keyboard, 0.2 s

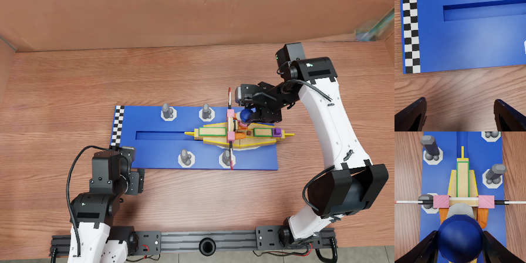R 149 680 312, -50 86 1, 1 0 100, 42. L -205 770 161, 4 87 49, 99 2 -11, 67. Camera 909, 0 93 36, 100 0 0

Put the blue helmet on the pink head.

R> d1 f9 w2 k1 x14
